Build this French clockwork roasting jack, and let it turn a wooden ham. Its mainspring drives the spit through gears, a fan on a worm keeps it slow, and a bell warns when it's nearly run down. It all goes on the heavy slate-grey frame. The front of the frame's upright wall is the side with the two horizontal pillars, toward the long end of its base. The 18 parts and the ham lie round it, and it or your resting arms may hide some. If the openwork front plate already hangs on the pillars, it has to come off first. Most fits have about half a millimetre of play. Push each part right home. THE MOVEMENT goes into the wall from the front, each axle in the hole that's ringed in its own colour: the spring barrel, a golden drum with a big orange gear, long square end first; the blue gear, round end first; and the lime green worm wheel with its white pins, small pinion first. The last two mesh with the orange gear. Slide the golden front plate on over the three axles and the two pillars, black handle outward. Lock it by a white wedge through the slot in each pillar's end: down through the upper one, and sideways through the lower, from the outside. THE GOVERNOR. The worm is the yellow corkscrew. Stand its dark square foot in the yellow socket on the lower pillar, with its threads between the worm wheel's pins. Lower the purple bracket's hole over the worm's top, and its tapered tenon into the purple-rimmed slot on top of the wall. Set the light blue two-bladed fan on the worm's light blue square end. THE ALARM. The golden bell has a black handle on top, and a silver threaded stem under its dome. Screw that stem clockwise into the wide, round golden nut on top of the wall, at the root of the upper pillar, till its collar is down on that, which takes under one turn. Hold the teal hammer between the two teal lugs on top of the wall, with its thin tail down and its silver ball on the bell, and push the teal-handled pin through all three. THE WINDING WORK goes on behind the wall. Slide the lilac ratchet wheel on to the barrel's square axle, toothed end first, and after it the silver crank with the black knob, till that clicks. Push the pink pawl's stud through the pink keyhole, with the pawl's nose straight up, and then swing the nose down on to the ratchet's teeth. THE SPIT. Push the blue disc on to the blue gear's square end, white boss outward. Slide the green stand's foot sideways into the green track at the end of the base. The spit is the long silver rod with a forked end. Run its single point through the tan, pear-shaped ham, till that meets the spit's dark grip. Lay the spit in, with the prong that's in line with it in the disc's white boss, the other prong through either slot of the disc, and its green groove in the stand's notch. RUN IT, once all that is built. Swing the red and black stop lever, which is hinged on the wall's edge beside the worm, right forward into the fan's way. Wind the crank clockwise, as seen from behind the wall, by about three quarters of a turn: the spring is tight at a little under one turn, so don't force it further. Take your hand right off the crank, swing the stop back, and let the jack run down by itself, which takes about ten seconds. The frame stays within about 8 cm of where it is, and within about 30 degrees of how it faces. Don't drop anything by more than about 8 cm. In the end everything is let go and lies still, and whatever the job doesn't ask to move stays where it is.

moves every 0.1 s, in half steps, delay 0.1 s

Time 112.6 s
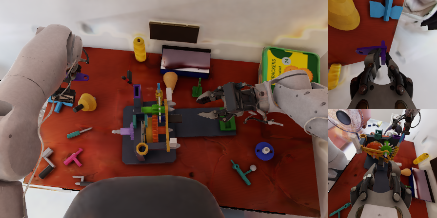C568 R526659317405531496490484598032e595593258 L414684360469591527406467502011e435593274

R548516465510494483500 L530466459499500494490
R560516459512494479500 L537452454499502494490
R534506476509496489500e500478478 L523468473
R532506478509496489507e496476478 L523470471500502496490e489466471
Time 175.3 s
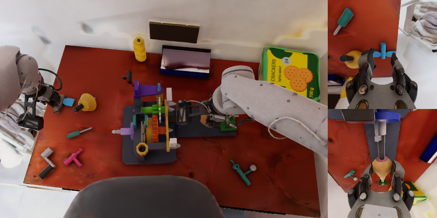C568 R537691322488599509496490599052e589592262 L401699336498600503402497521043e415593270

R492498499
R492498501
R492498499
R492498499
R492498499
R492498499
R488498499
R482496500
R484496500
R484496498
R484496498
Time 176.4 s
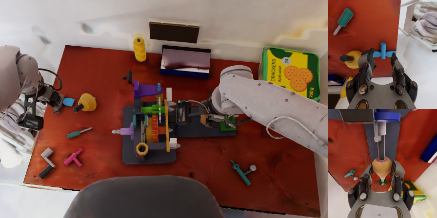C568 R537691322489599509496490599052e588592262 L401699336498600503402497521043e415593271

R484496500
R484496500
R484496498
R484496498
R484496498
R492498499 L500516500
R498500500500500500490 L498532498
R498500500500500500523 L497548494
R498500500500500500523 L497552494500498500500
R500486498500500500520 L500542496500498500492
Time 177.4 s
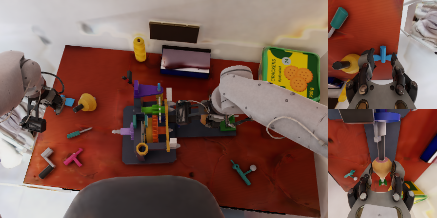C568 R537691322489599509496490599061e588592262 L401705336498600503402497521043e415596272

R504474498500500500505 L500532496498500500492
R506460497 L500518498500500500460
R506458499 L502508500500500500464
R506460499 L502502500500500500478
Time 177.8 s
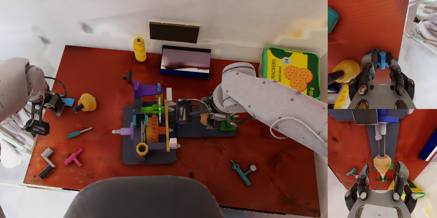C568 R537685321489599509496491599073e588590260 L400710336498600503402497520017e415599273

R506468499 L502502500500500500484
R504476502 L502502500500500500484
R504480500 L502502500500500500484
R504482500
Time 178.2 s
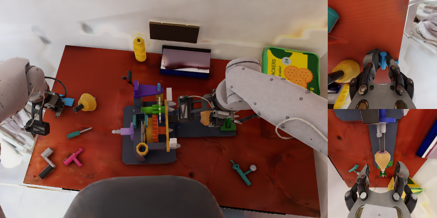C568 R538680321489599509496490599073e589588258 L400710336497600504402497520017e415599273

R504484502
R504486502
R504484502
R504484500
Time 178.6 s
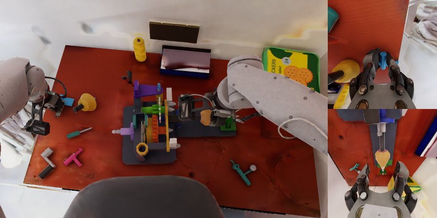C568 R538677321489599509496490599073e589586257 L400710336497600504402497520017e415599273

R504490500
R504496502
Re508506501
Re508506501
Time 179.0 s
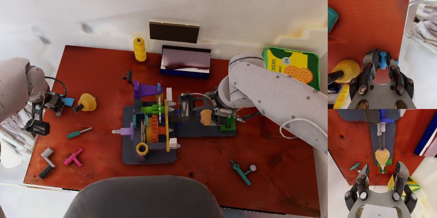C568 R538676321489599510496490599073e589586256 L400710336497600504402497520017e415599273

hold
hold
hold
R504500498498494500500 L500482500
R506500495498490500500 L500462500
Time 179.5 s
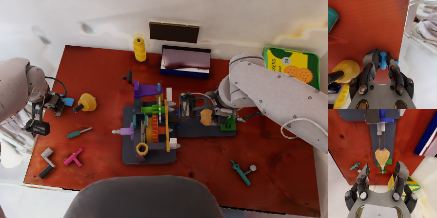C568 R539676321489599509494491599073e591587256 L400710335497600503402497520017e415597273

R509504489498480502500 L512440501498494496490
R512506485498470502500 L526428501497488492490
R509506487496480502500 L521448504499492494490
R506506485498482500500 L528456503499488492490
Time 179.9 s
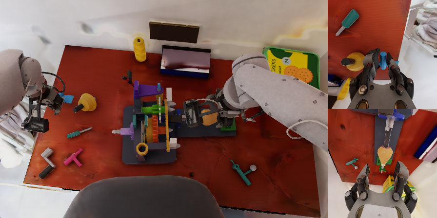C568 R541677319488599506480492598073e594589256 L404701334500600501401500516017e415594271

R510510481500476498500 L544454495493478487490
R512512477500476498500 L548448499495480487490
R513514474500476498492 L546448501496480486490
R515514472502474498492 L550446499495478487490
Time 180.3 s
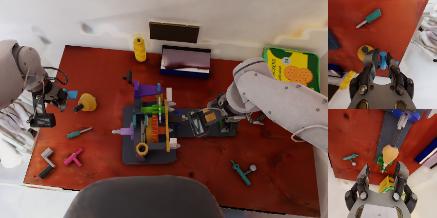C568 R543679315488599504464492593072e597591255 L413693333509600496400509503017e415590269

R525512473503476492494 L550448497495480487490
R521514474503476492493 L550446499495480487490
R517516472501474494494e500488484 L552444496493478487490
R517514472502476496500e504490485 L548448499495480487490
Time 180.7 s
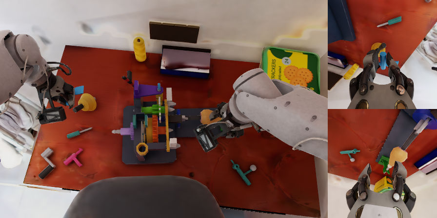C568 R547682310491600504447492585063e594586251 L423684330519598493403518486017e415587267

R517514474504476496494 L550448499495480487490e490486485
R515514472504474496494 L552446496495478487490e490486485
R513514472502476498500e509498487 L552448496495480487490
R513514472502476498493e500488486 L550448497495480487490
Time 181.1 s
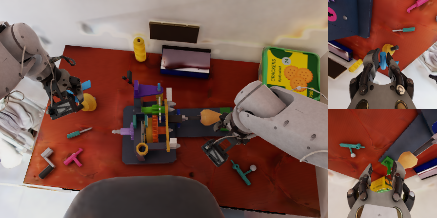C568 R550685305494600504433492573056e597586248 L434675329529595491408525470017e414584264

R519514474503474494494 L552446496494478485490
R515514474501476494500 L550448495495480487490
R513514474502476496494e495486487 L550448495495480487490
R515516472502474496494e484474482 L552446494493480487490
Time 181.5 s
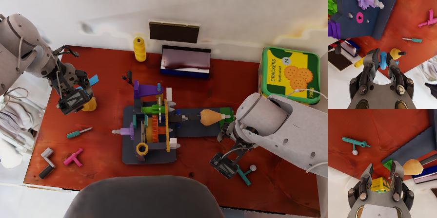C568 R553688300496600505420494560050e599585246 L445665327539592492417531454017e414581262

R519514474501476494500 L550448497495480487490e486490483
R517512474502476496494 L550448497495480487490e482490482
R515512474504474498494e480474482 L554444494494478485490
R513512474502476498500e468468483 L550446495495480487490
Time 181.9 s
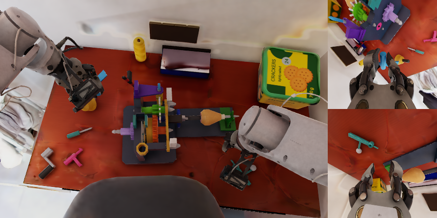C568 R557691295498600506410495544042e597582243 L456656326549587493428535440017e413579259

R521510476501474492495 L550448495494480485490
R517512476502472496500 L552446496494478485490
R512510477500476498500 L546450495495482487490
R511510475500474498500e496490486 L548450497492482485490
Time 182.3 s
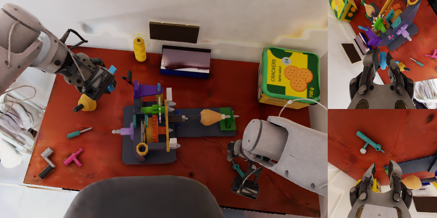C568 R560694290500600507403498526037e594578240 L467647324558581497442538428017e413576255

R513510474500466500500 L554450498488478481490e521480486
R510506481500478498500 L536464498493486487490e525480487
R510504481500478500500 L528472501493488487490
R510506479498466500500 L536468502485482477490
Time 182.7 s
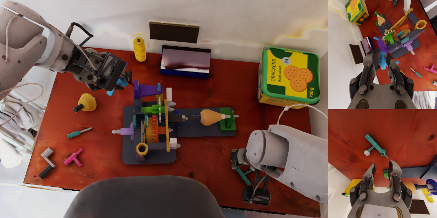C568 R563695286499600507400499507037e594577237 L477639323567574499456538419017e416573253

R513506472496464500500 L540470502481484474490
R513506474498464500500 L535476504481486474490e517502510
R513506472498462500500 L531486509479488472490e514510519
R513506472496462500500 L525492511479490470490
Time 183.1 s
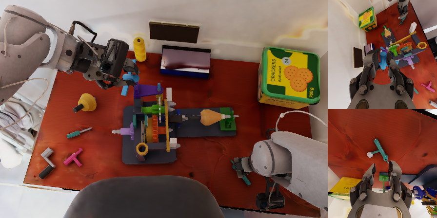C568 R565697281498600504403499476037e594575234 L487632324582558497474532409017e417574255

R513504472496462500500 L522494514478490468490
R513504474498462500500e491490487 L522492514478492468490
R511506475498464500500e491490489 L523490512478492468490
R512506477498466500500 L523492512478492468490e503524524
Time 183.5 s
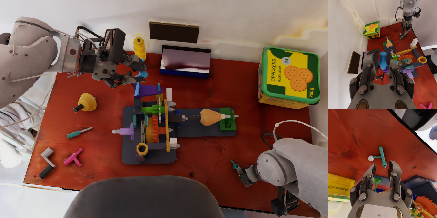C568 R568698276497600502412498453037e594574232 L492631326592540495484523404017e417579260

R508504481498476502500 L523492510476492468490e505524524
R505502487498486502500 L523496512477492470490
R500500496500494500500 L521496510479492472490
L519494508483494476490
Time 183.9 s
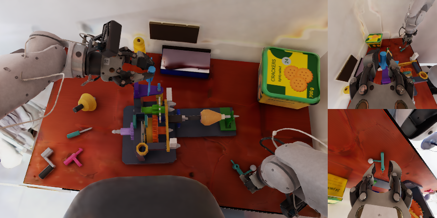C568 R570699273496600500420497440037e594574230 L497629328598518495494509401017e417584265

L515494506486494479490
L509500505493496487490
L504508502497498494490
L502508504498500496490
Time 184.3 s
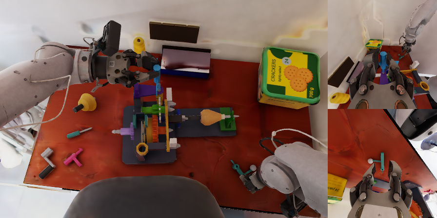C568 R570699273497600500420497440037e594574230 L499629329600506498498501400017e417587268

L502506504497500494490
L502506504
hold
L498496502
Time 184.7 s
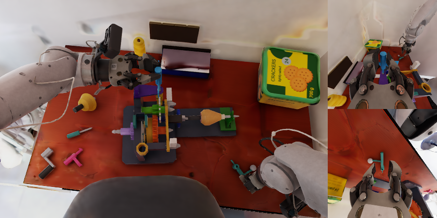C568 R570699273497600500420497440037e594574230 L500632329600503497497499400017e417589269

L498494502
L498494502
L498494502
L498494502
L498496502
L498496502
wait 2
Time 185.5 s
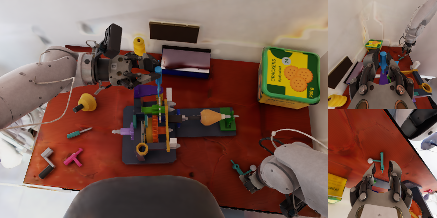C568 R570699273496600500420497440037e594574230 L500631329600503497497500400017e417589269

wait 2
L500502500
L502506498500498500490
L502508498
L502508498
L500510500
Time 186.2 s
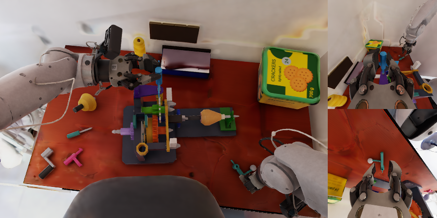C568 R570699273496600500420497440037e594574230 L500632329600503498498500400017e417589269

L500516500
L500518500
L500514500
L500512500e488512503
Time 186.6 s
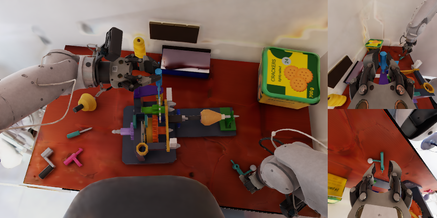C568 R570699273496600500420497440037e594574230 L500634329600503498498500400017e417590270

L500514500e488512503
L500514500
L500516500
L500516500
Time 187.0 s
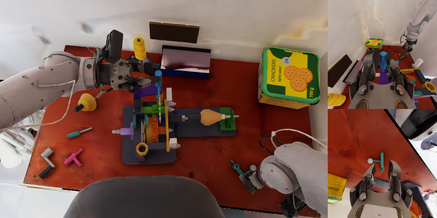C568 R570699273496600500420497440037e594574230 L500636329600503498498500400017e416592270

L500516500
L500516500
L500516500
L500516500
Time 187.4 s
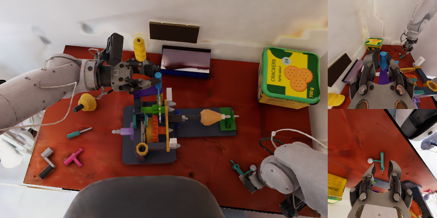C568 R570699273496600500420497440037e594574230 L500639329600503498498500400017e416594271

L500516500
L500516500
L500512498
L500506498
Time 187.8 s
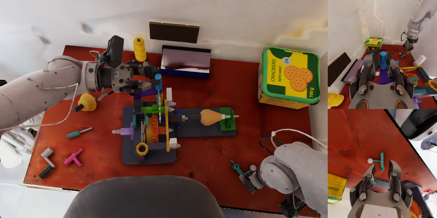C568 R570699273496600500420497440037e594574230 L500641329600503498498500400017e416595272

L500506498
L500506498
L502506498
L502506498
L500506498
L500506498
L500502500
L500500500
L498500500500500500518
L498500502500500500518
L490498501500500500514
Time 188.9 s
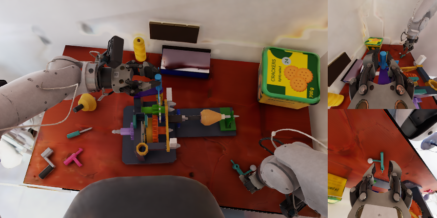C568 R570699273496600500420497440037e594574230 L500641329600503498498500400024e415595272

L480494502
L456488501
L436484501500496500500
L454486503e458500482
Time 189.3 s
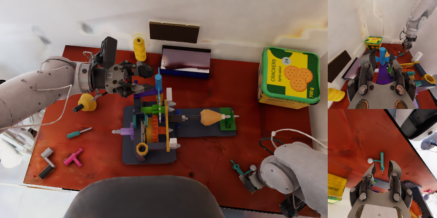C568 R570699273496600500420497440037e594574230 L494641328600504498498500400032e412595270

L457482497498488500500e454486469
L447474490494482501500
L439470493494482503500
L439494493490480503500
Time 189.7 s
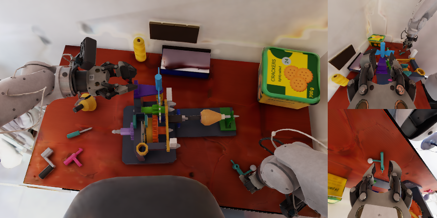C568 R570699273496600500420497440037e594574230 L483639327600506507507497400032e403591264

L437518493484476502500
L451522495486480502500
L458526499486480502508e469500473
L454536499482478502508e467504473
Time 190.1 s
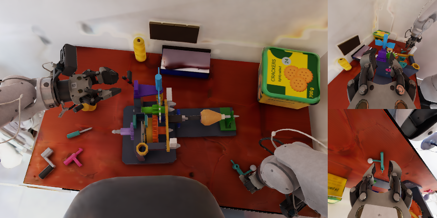C568 R570699273496600500420497440037e594574230 L473642326597510520522488403034e397587257

L456534499484480500505
L456534499484480500500
L452542499480476500500
L462534500484482500500
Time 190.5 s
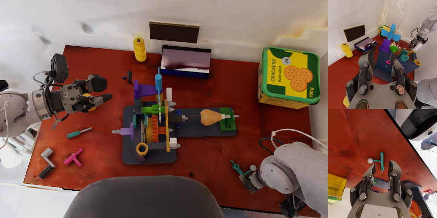C568 R570699273496600500420497440037e594574230 L464651326593515533536476410039e393588253

L462532500482482502500
L454540501478474502500e483498478
L468528499486482502500e480504480
L470524499486482500500
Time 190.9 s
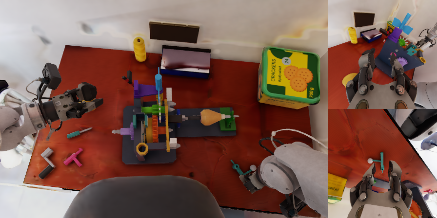C568 R570699273496600500420497440037e594574230 L457659326587522544549465420039e391587250

L460534504480476500500
L454544501474474503500
L454544501472474505500
L456538501472474505500e501488488
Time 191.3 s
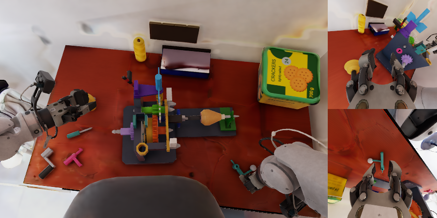C568 R570699273496600500420497440037e594574230 L449667327579531553561454436039e391585249

L458536501472474505500e498490486
L460530502474474503500
L462530502474478503500
L462530502472478505500
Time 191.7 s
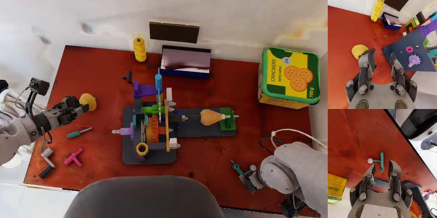C568 R570699273496600500420497440037e594574230 L441675328567545558573445458039e393583247

L462528502470478505500
L464524502474478505500e512488497
L468522503478480504500e504494496
L478512504484486502500
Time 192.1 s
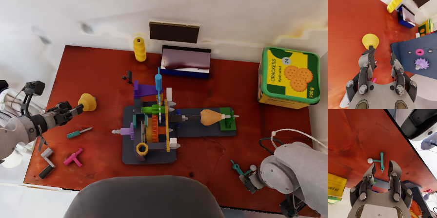C568 R570699273496600500420497440037e594574230 L433683328556560557579442482039e397580248

L483508506488490501500
L483508508490490501500
L485506508490490501500
L489506505492492501500
